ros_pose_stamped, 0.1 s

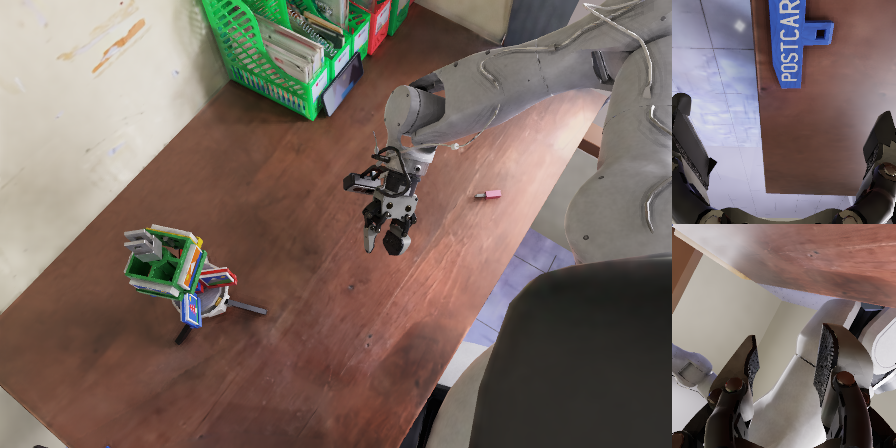R 238 -277 134, -1 80 -60, -81 -36 -47, 43. L 510 238 85, 0 0 -100, -21 -98 0, 113. Camera 229 -14 903, 12 -34 -93, -94 -34 0
right_pose: {position: {x: 0.2380, y: -0.2770, z: 0.1336}, orientation: {x: -0.799, y: 0.400, z: 0.208, w: 0.398}}
right_gripper: {position: 0.0430}
left_pose: {position: {x: 0.5100, y: 0.2376, z: 0.0853}, orientation: {x: -0.994, y: 0.105, z: 0.000, w: 0.001}}
left_gripper: {position: 0.1128}

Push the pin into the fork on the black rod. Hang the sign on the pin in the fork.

right_pose: {position: {x: 0.1995, y: -0.3250, z: 0.1071}, orientation: {x: -0.701, y: 0.551, z: 0.225, w: 0.393}}
right_gripper: {position: 0.0438}
left_pose: {position: {x: 0.5101, y: 0.2375, z: 0.0854}, orientation: {x: -0.994, y: 0.105, z: 0.000, w: 0.001}}
left_gripper: {position: 0.1133}
